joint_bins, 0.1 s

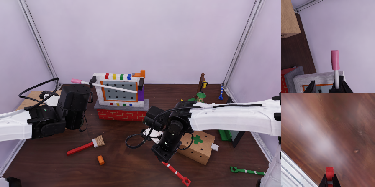R joints 61 101 74 -54 -5 12, 157 -85 86, 0 18 -98, 76 -64 -12, 9. L joints -52 75 52 -3 -67 -96, 322 238 277, 94 29 -17, 24 -25 94, 38. Camera -158 -20 663, 77 2 -64, 2 -100 -1

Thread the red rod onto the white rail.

128 129 131 131 124 125 0 126 128 128 126 128 134 104
